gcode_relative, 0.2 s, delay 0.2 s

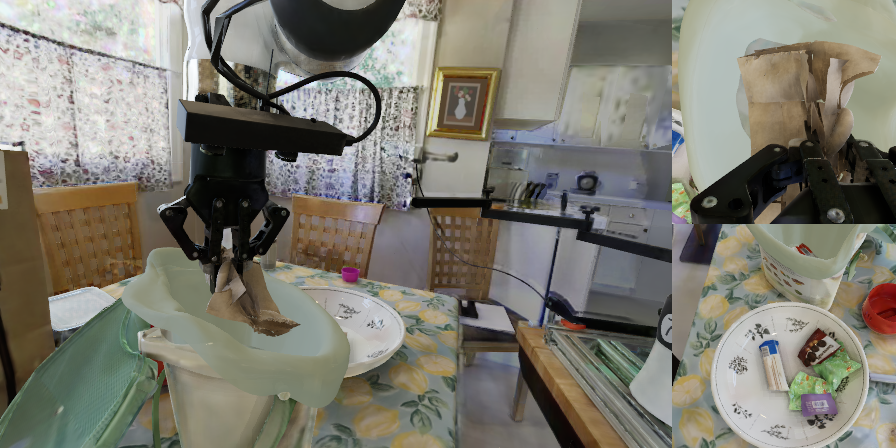R 587 128 256, -1 3 -100, 75 66 1, 19. Camera 419 466 408, 15 -97 -21, -98 -17 8

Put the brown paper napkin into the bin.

G91 G1 X-0.2 Y-0.4 Z-0.3 A-0.1 B0.2 C-0.1 S0.0
